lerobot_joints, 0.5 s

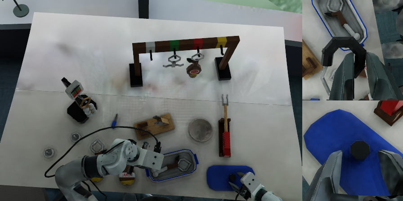R joints 19 -60 -14 14 34 -6 64, 200 -299 34, 52 56 -64, 74 -68 0, 47. L joints -98 62 -56 -29 -46 65 -71, 215 42 184, -10 -41 -91, -97 24 0, 14. Camera 73 27 1132, 37 1 -93, 6 -100 1
{"right_j1.pos": 18.8, "right_j2.pos": -59.9, "right_j3.pos": -13.5, "right_j4.pos": 14.3, "right_j5.pos": 33.6, "right_j6.pos": -6.2, "right_j7.pos": 63.6, "right_grip.pos": 57, "left_j1.pos": -98.4, "left_j2.pos": 62.2, "left_j3.pos": -56.5, "left_j4.pos": -28.5, "left_j5.pos": -45.7, "left_j6.pos": 65.4, "left_j7.pos": -70.6, "left_grip.pos": 17}

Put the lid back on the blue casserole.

{"right_j1.pos": 16.3, "right_j2.pos": -58.4, "right_j3.pos": -10.7, "right_j4.pos": 14.8, "right_j5.pos": 31.6, "right_j6.pos": -6.2, "right_j7.pos": 62.2, "right_grip.pos": 12, "left_j1.pos": -98.4, "left_j2.pos": 62.2, "left_j3.pos": -56.5, "left_j4.pos": -28.5, "left_j5.pos": -45.7, "left_j6.pos": 65.4, "left_j7.pos": -70.6, "left_grip.pos": 0}
